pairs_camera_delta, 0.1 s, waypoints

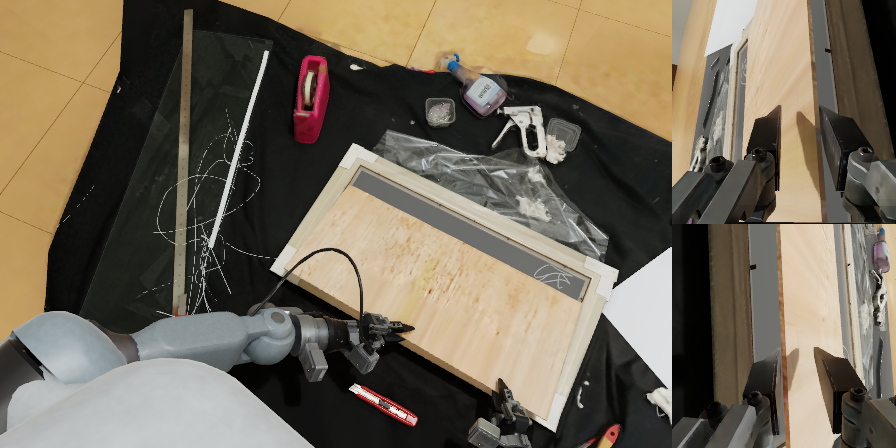R 314 315 1053, 3 -56 83, 29 -79 -54, 23. L 144 219 1097, 91 6 42, -30 78 55, 23. Camera 1187, 0 -40 -92

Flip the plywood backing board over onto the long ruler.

R: position x=+17 y=-55 z=-48 rotation rx=+1.2 ry=-0.2 rz=-0.3 grip=-15 | L: position x=+19 y=-54 z=-50 rotation rx=+0.1 ry=+0.5 rz=-0.9 grip=-15
